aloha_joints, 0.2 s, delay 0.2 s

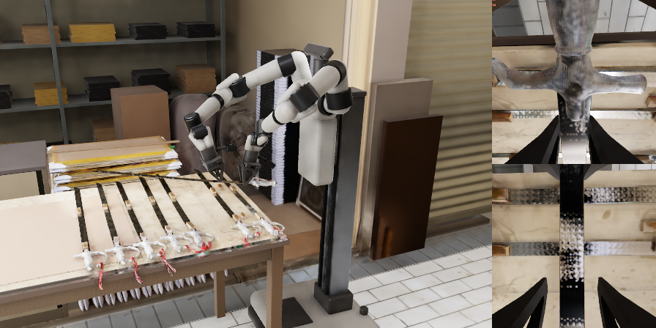R joints -68 12 -72 -57 -8 -55 -84, 412 -3 120, -33 1 -94, 1 100 0, 44. L joints -79 33 -103 -119 -43 4 -59, 302 -2 84, 24 0 -97, 1 100 0, 23. Camera 934 1689 819, -33 -88 -34, -94 35 0
[-1.384, 0.584, -1.796, -2.083, -0.752, 0.069, -1.024, 0.26, -1.180, 0.207, -1.257, -1.002, -0.132, -0.965, -1.467, 0.49]

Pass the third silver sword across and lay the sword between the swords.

[-1.391, 0.584, -1.789, -2.088, -0.751, 0.066, -1.024, 0.01, -1.325, 0.321, -1.343, -1.121, 0.008, -0.956, -1.460, 0.50]
